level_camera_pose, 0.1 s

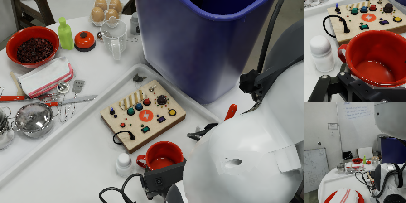R 29 862 408, -26 50 83, 96 1 29, 82. Camera 914, 0 82 57, 100 0 0
R507716352474550583596501529082

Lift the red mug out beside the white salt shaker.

R510707351477556580596502527042
